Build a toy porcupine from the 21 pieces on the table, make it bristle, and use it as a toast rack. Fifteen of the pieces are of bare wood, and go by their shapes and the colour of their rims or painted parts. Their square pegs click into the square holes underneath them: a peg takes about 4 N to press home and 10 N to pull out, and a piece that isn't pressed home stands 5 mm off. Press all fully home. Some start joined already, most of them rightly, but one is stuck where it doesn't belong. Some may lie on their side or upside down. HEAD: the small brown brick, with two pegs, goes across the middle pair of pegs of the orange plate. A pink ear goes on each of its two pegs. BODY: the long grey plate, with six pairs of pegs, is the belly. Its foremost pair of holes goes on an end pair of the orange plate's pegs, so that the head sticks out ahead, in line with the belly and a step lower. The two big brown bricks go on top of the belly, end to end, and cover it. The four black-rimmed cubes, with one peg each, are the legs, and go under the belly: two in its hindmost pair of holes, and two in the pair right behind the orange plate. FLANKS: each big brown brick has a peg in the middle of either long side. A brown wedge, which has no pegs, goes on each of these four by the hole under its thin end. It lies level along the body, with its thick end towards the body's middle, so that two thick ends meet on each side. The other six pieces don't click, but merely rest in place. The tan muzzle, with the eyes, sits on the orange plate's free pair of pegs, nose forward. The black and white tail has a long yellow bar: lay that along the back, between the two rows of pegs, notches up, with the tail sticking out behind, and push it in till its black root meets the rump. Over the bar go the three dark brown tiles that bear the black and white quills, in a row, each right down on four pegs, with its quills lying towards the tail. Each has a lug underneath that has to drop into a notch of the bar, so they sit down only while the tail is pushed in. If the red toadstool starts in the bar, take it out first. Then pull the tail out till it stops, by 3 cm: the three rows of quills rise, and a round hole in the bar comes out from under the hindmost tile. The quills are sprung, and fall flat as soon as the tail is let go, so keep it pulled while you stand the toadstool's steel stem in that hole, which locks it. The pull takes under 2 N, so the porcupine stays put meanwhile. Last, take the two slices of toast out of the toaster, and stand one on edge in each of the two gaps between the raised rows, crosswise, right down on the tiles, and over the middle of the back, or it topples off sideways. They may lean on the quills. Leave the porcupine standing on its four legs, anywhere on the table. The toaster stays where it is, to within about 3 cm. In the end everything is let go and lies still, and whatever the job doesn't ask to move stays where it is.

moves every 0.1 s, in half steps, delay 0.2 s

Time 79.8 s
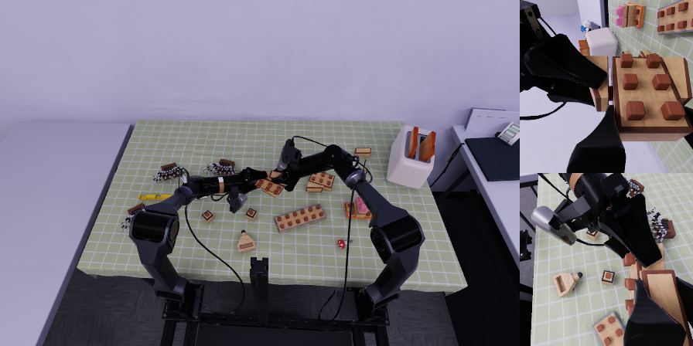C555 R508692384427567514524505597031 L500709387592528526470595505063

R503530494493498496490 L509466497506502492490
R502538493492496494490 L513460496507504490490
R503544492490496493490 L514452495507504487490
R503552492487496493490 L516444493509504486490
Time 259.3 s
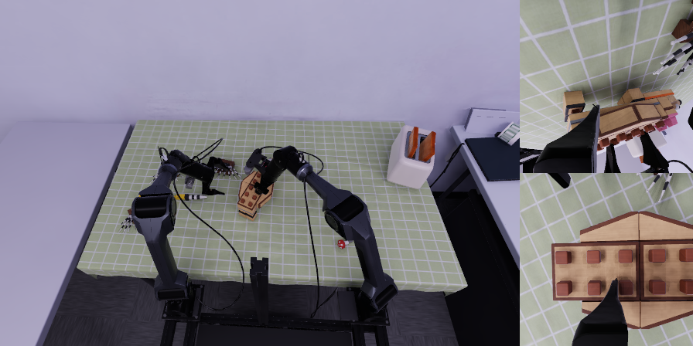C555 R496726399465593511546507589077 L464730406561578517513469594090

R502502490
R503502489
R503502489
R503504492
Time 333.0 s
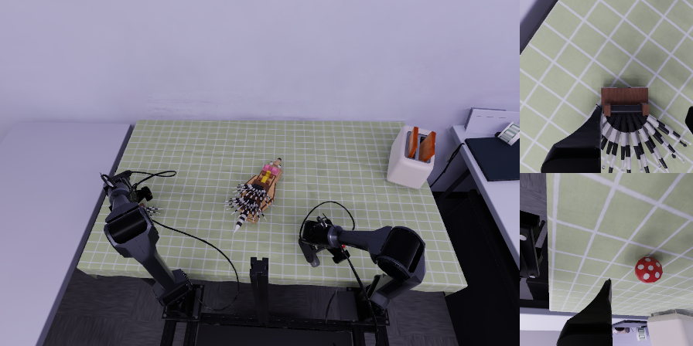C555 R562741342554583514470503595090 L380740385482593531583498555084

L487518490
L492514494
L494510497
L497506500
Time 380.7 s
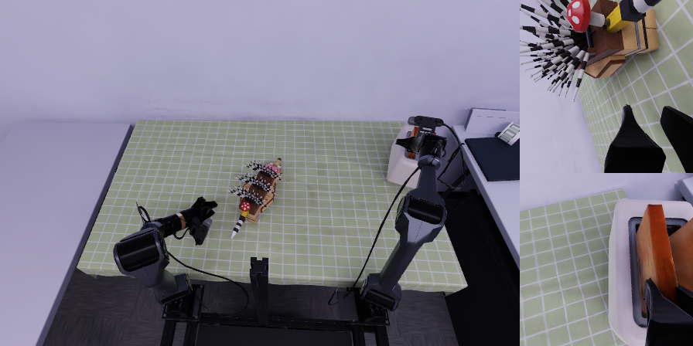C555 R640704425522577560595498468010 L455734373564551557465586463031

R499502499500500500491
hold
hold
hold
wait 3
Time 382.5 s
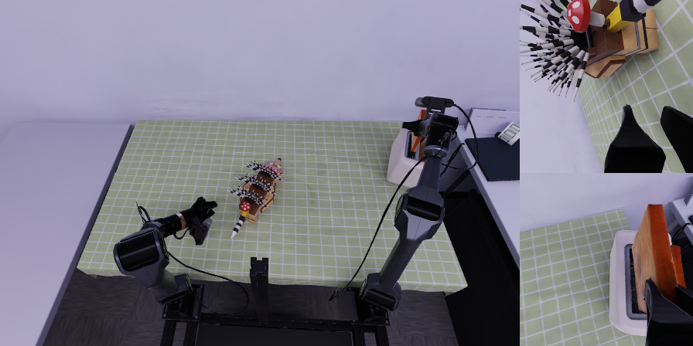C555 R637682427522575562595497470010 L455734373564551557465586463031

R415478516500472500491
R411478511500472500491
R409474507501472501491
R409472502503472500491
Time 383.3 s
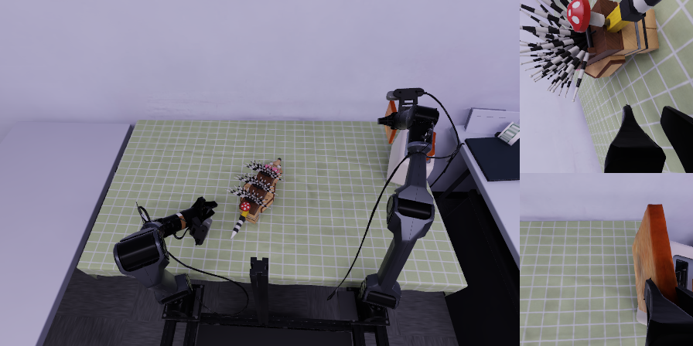C555 R611676430506575566600495496010 L455734373564551557465586463031

R408486486500474503491
R408486483499472504491
R410486482499472504491
R410488479499472504491
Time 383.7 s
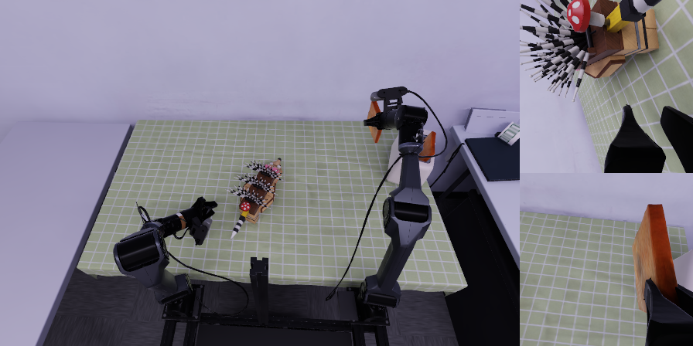C555 R597674429497575566600496509010 L455734373564551557465586463031

R408490475499474504491
R410490470499474504491
R411490469499474504491
R413490468499472504491
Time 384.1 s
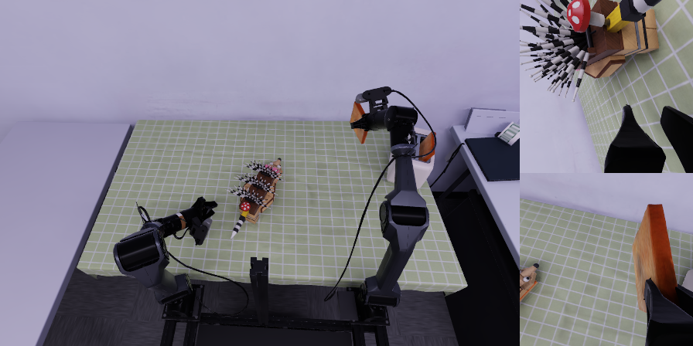C555 R583673426488575565597497522010 L455734373564551557465586463031

R414490463499472504491
R414492461499472504491
R414494458499472504491
R416494454499472504491
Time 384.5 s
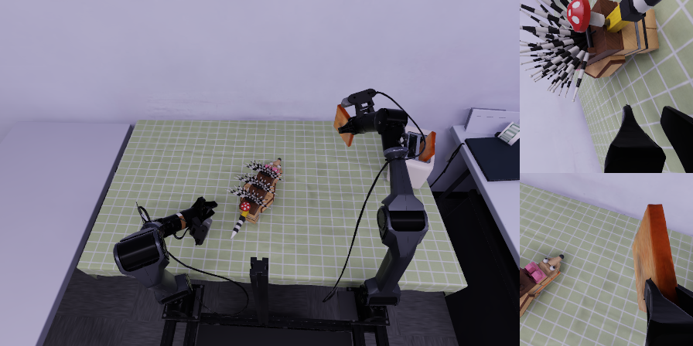C555 R570672422478575562594498535010 L455734373564551557465586463031

R419494454499472504491
R420492452499472504491
R421492451499472504491
R423494447499472504491
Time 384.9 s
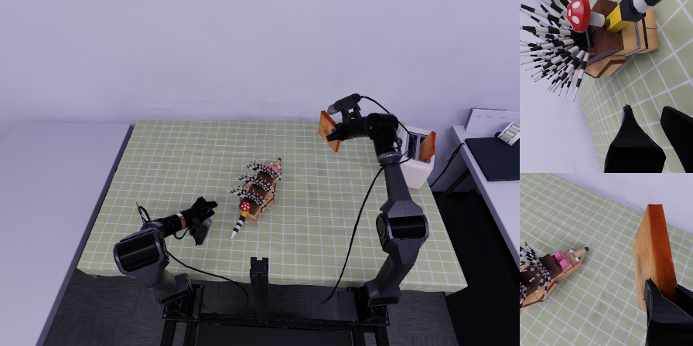C555 R557672415469576557588500548010 L455734373564551557465586463031

R423496444497472503491
R426498441496472504491
R427498440496472504491
R429500435496472504491
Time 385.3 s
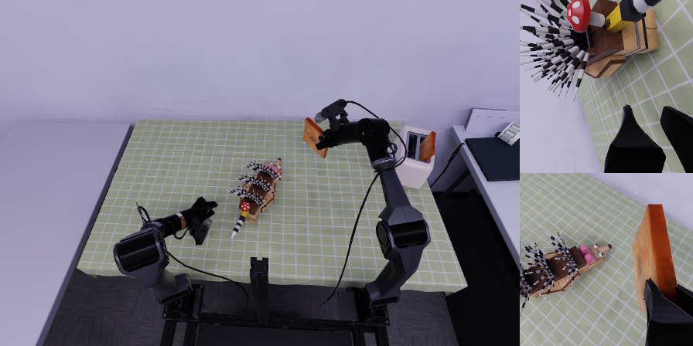C555 R545671407461576552580501559010 L455734373564551557465586463031

R430500434497472503491
R433502431497470503491
R436502431499470504491
R440504430499470504491
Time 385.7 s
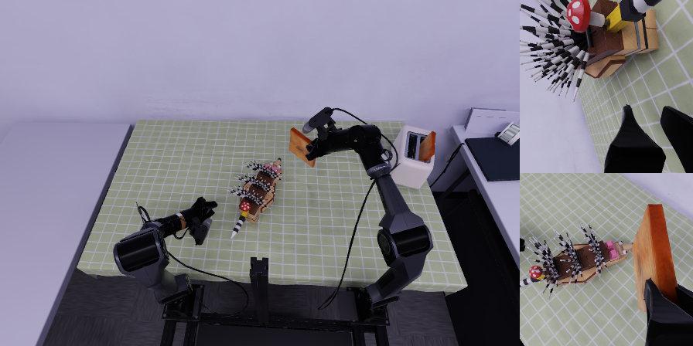C555 R535672397453576545571503570010 L455734373564551557465586463031

R439504428499470504491
R444502434499472504491
R453502443499476504491
R461502451499478504491
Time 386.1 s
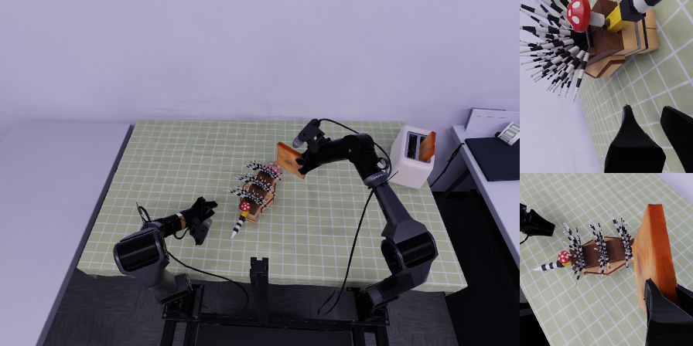C555 R525673386447577536560504580010 L455734373564551557465586463031

R472498468500486503491
R476498473500486503491
R481500474500488503491
R481502474500488503491
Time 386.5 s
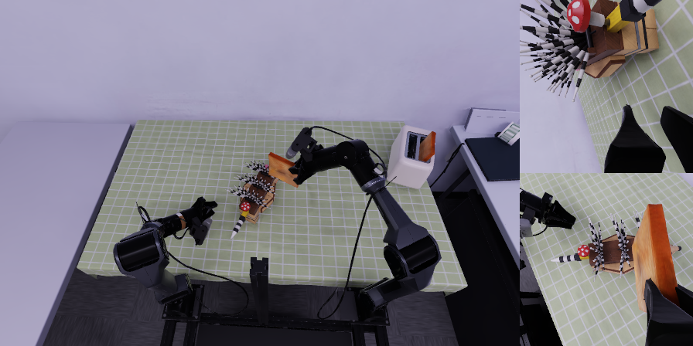C555 R520675379444577530552505585010 L455734373564551557465586463031

R481500477500488503491
R480498480501490504491
R482496481501490504491
R482496481501490504491
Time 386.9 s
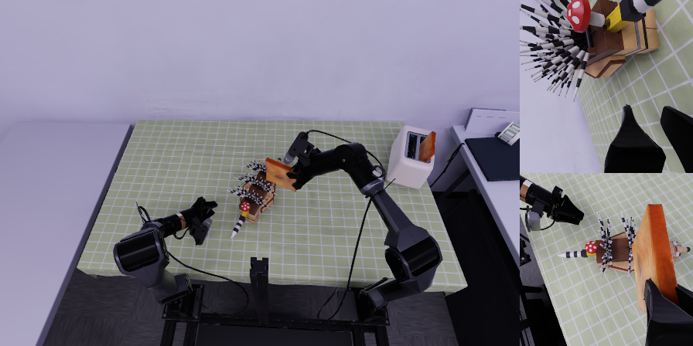C555 R518676376443578526548505588010 L455734373564551557465586463031

R483496483500490503491
R487496487500494503491
R492494491501496504491
R492494494
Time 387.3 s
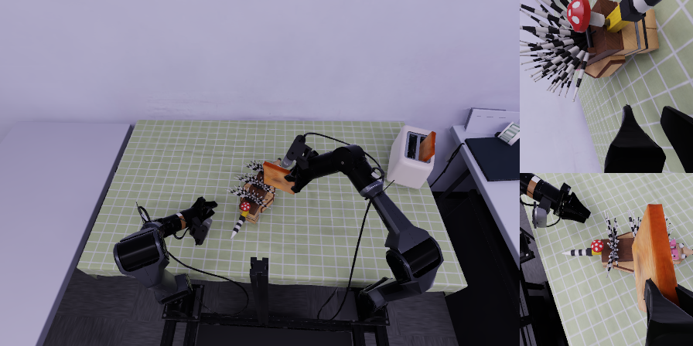C555 R517677374442578525544505589010 L455734373564551557465586463031

R493492496
R492492497
R492492497
R494492497
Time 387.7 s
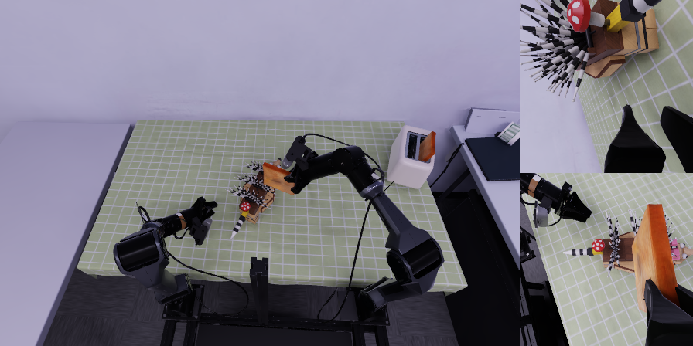C555 R517677373442577524544505590010 L455734373564551557465586463031

R496494499
R499496499
hold
hold
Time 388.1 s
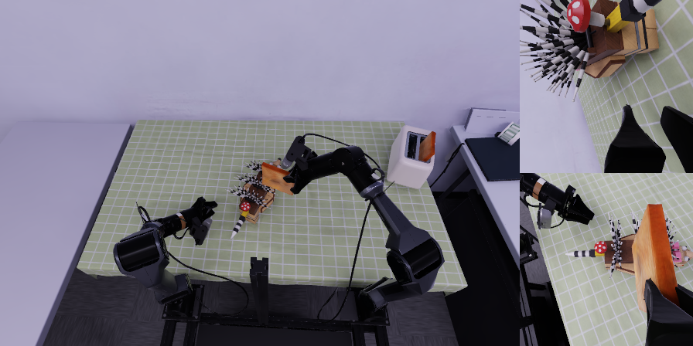C555 R516676373440577524543505590010 L455734373564551557465586463031

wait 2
R491504506
R481510510
R466520516
R457530525
R454538530
R456540532
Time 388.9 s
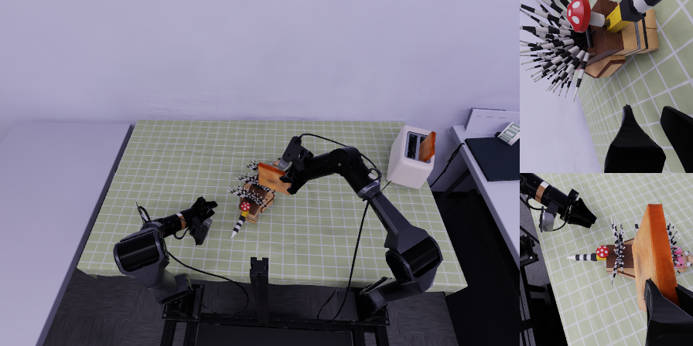C555 R512677373439576524541505591010 L455734373564551557465586463031

R457542531
R459544529
R461546529
R461548529
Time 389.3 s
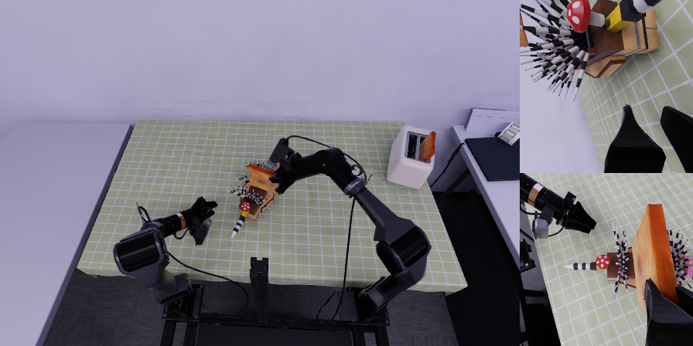C555 R504684377439576523541506591010 L455734373564551557465586463031

R466552525
R469556522
R480544514
R489546508
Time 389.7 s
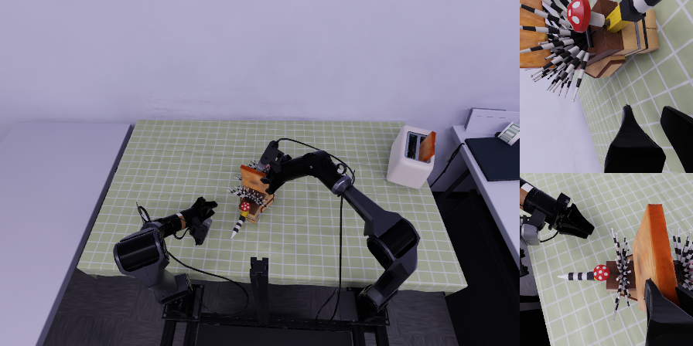C555 R498690380439575524542505591010 L455734373564551557465586463031

R494546506
R496548504
R496542504
R496536501
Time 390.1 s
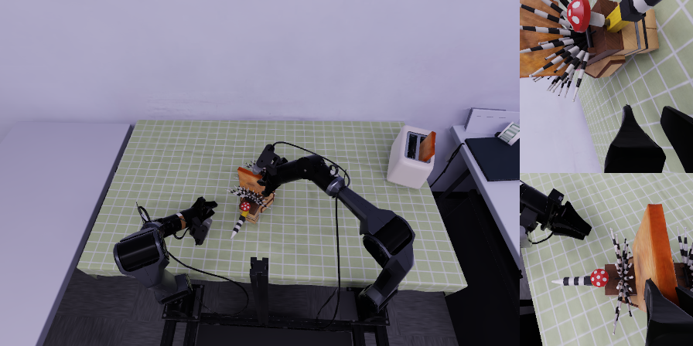C555 R496695382439575525543505590010 L455734373564551557465586463031

R497532500
R499528499
R499528499
R499530499
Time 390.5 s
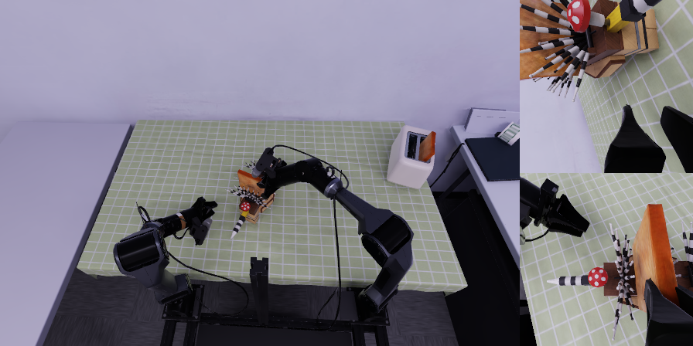C555 R495699382439576525543505590010 L455734373564551557465586463031

R499530499
R499530499
R499524499
R499518499
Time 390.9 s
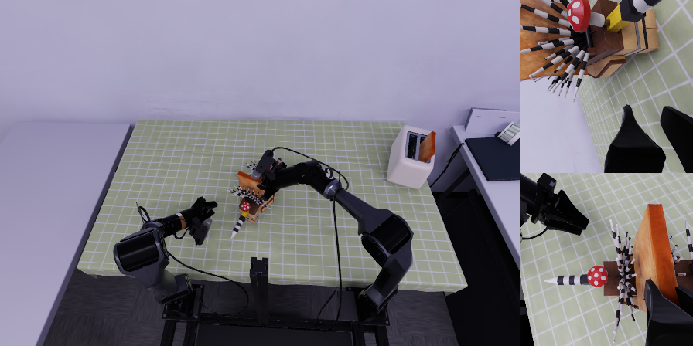C555 R495701382439576525543505590010 L455734373564551557465586463031

R500516500
R500514500
R500514500
R500514500
R500512500
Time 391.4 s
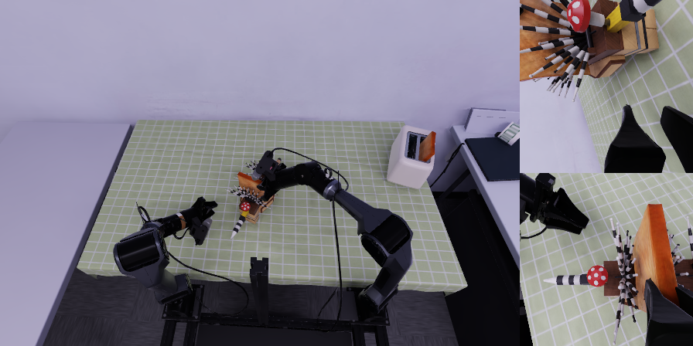C555 R495702382439576525543505590010 L455734373564551557465586463031

R501508499
R501508499
R501506499
R501506499
R501506499
R501504499
R500504497
R500504497
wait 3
R501502499499500499515
R500502500499500499515
R500502500499500499511
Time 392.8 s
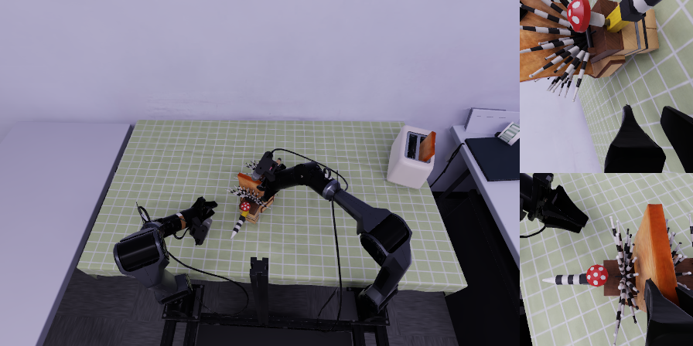C555 R495703382440576525543505590011 L455734373564551557465586463031

hold
R501494499
R501492501
R508480500
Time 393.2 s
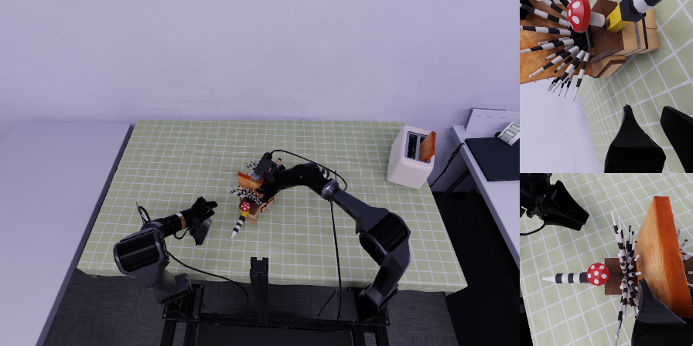C555 R495705382440577523543506590024 L455734373564551557465586463031

R517468497504500501500
R533448491
R543432486
R562438492503510503500
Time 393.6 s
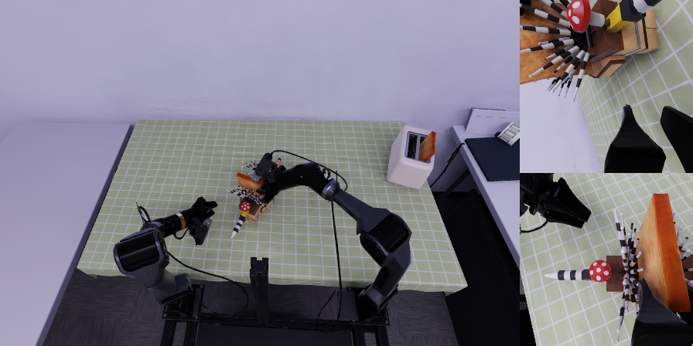C555 R496703380441577522542506591024 L455734373564551557465586463031

R574450501503518503500
R583462508503522503511
R585470512501524501511
R586476514501524501505
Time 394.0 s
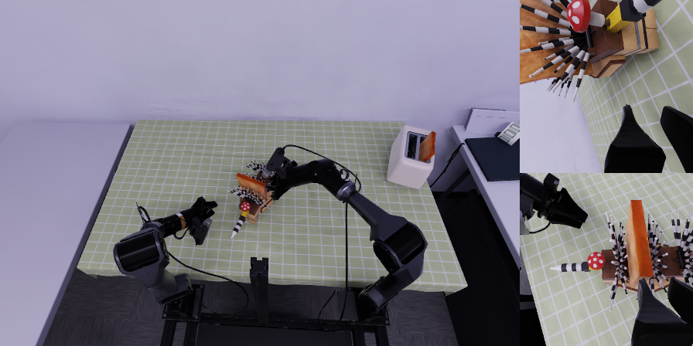C555 R505694379441576527546505589026 L455734373564551557465586463031

R586478514501524504500
R586480514501524504500
R586480514501524504500
R583480514503524506500
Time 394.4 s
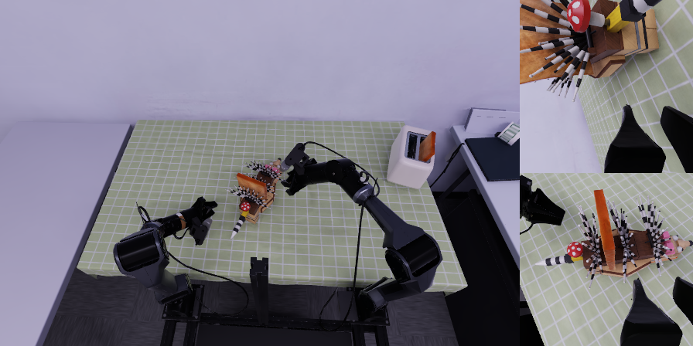C555 R519691382445576535558505582034 L455734373564551557465586463031

R583482514503524506500
R580484514503522506500
R580484514503522506500
R580484514503522506500
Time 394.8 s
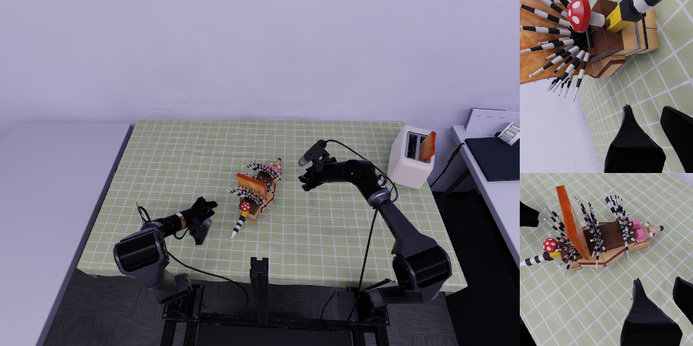C555 R534689384449575543569505573034 L455734373564551557465586463031

R582486515503522506500
R580486514503522506500
R580488514503522506500
R580488514503522506500
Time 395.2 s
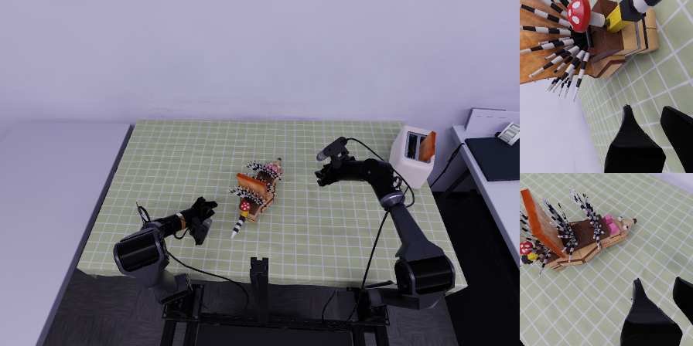C555 R548688387454574550578506563034 L455734373564551557465586463031

R582488515504522504500
R580490517504522504500
R580490517504522504500
R580490517503522506500
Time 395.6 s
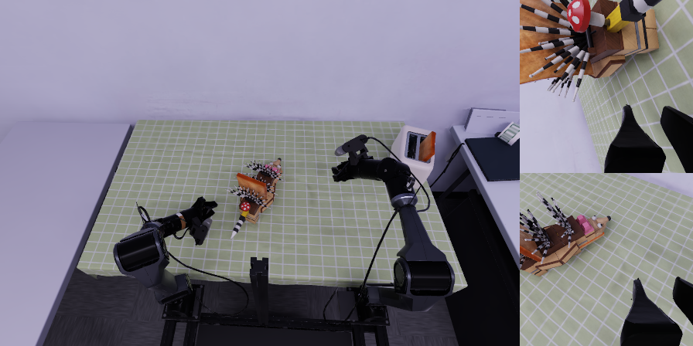C555 R562687390460573556585507552034 L455734373564551557465586463031

R580492517503522506500
R580494520503522506500
R580492522504522504500
R583490525504522504500
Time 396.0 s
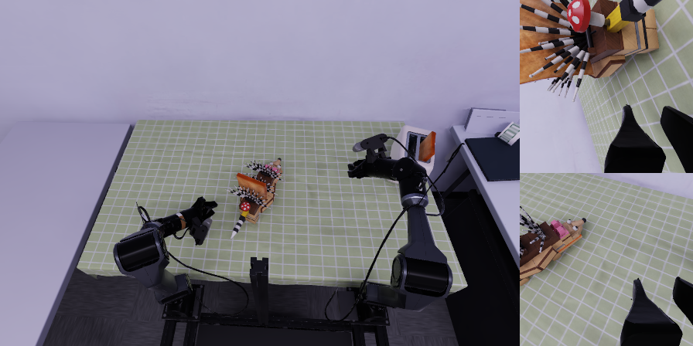C555 R576687392467572561591508540034 L455734373564551557465586463031

R583490525506522503500
R584490527507522504500
R584490527507522504500
R586490528507524504500
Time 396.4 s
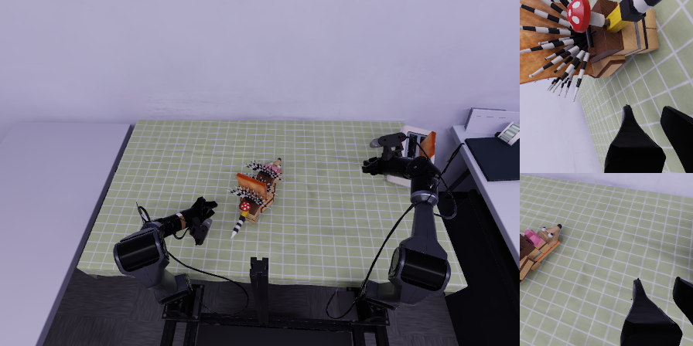C555 R589687395474571565596510528034 L455734373564551557465586463031

R586488528506524503500
R587490530507526502500
R590490530508526503500
R593490530507528502500
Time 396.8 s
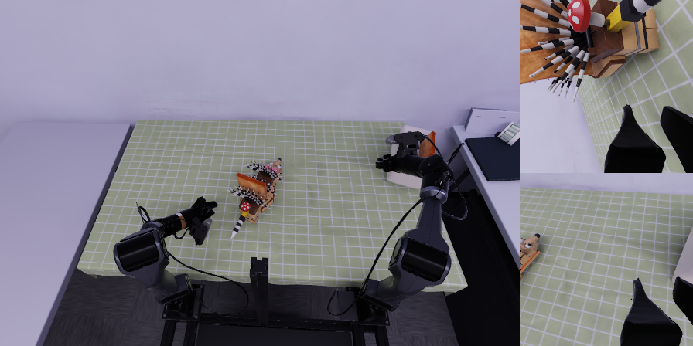C555 R602688398480571567598512516034 L455734373564551557465586463031

R594492531507528502500
R594492531507528502500
R596494530507528502500
R596496527506528500500
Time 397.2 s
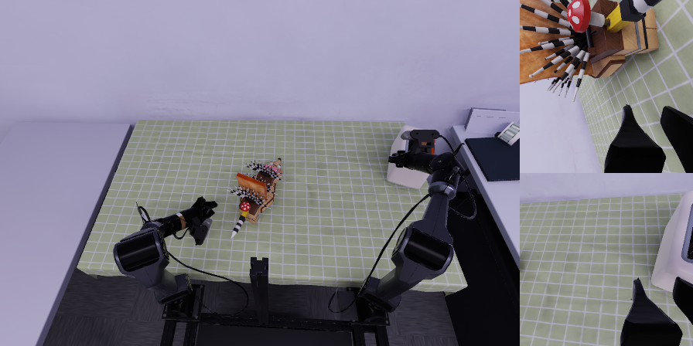C555 R616689402488570570599514503034 L455734373564551557465586463031

R596496527506528500500
R596498527506528500500
R596500527507528499500
R569496519506520497500
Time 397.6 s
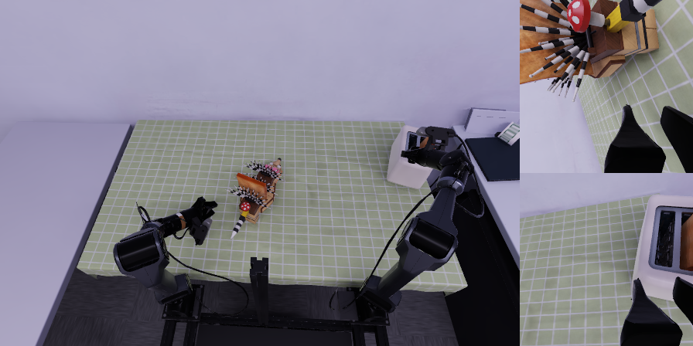C555 R629690406496570572598516490034 L455734373564551557465586463031

R563496519506518497500
R561496519506516497500
R562496521506518497500
R549494513506514497500
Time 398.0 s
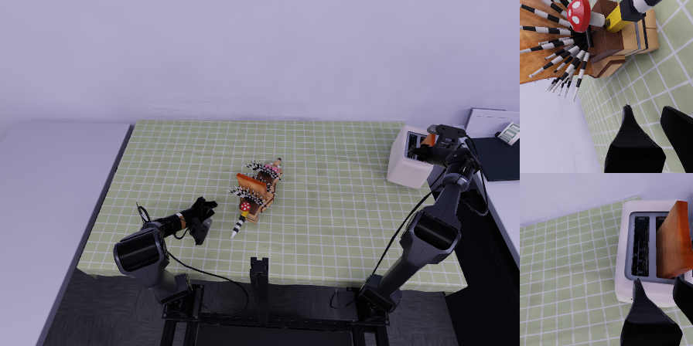C555 R639693409503569572597517480034 L455734373564551557465586463031

R542494512506512497500
R539492512506510497500
R538492513506510497500
R535492510506510497500
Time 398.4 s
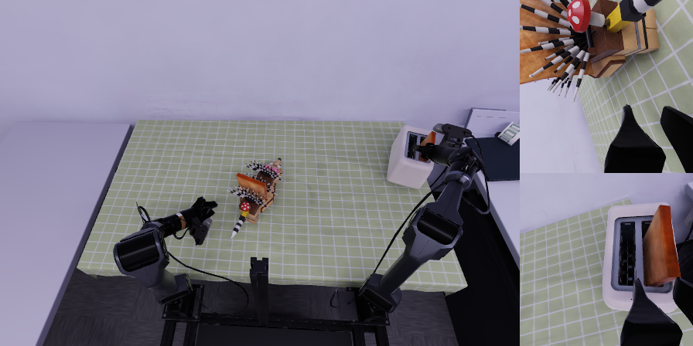C555 R646694411507569572595518474034 L455734373564551557465586463031

R534492509504510496500
R534492509504510496500
R534492509504510496500
R531492509507508496500
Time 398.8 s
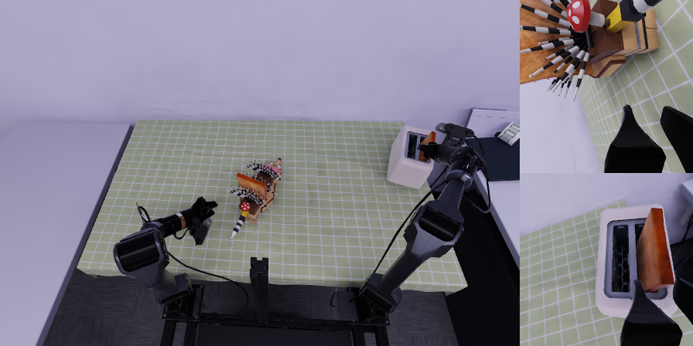C555 R648696412508570571594518471034 L455734373564551557465586463031

R527488507507508496500
R521486505506506494500
R517484503504504496500
R515484504504504496500
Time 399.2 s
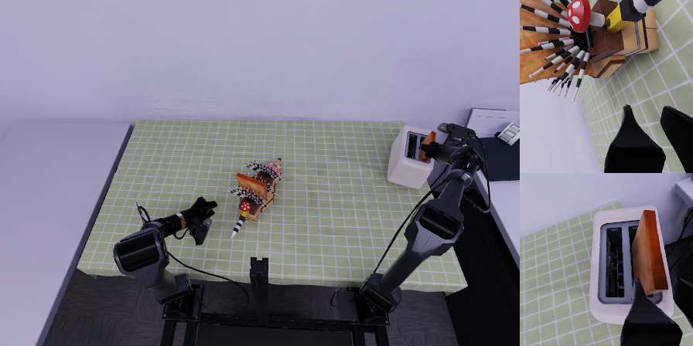C555 R650697413510569571593518469034 L455734373564551557465586463031

R515486504504504496500
R514488503504502496500
R511490503
R510492502
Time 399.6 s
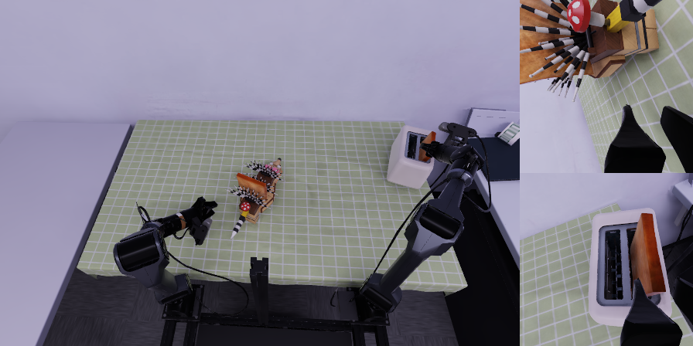C555 R651696414512569572593518468034 L455734373564551557465586463031

R506494500
hold
hold
hold
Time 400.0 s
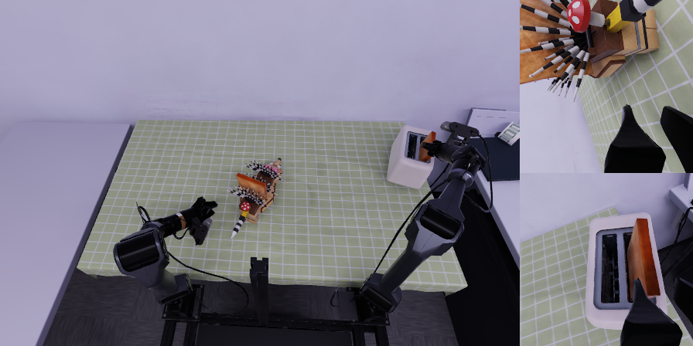C555 R653695414513568572593517467034 L455734373564551557465586463031

hold
R498508513
R500516523
R500524528
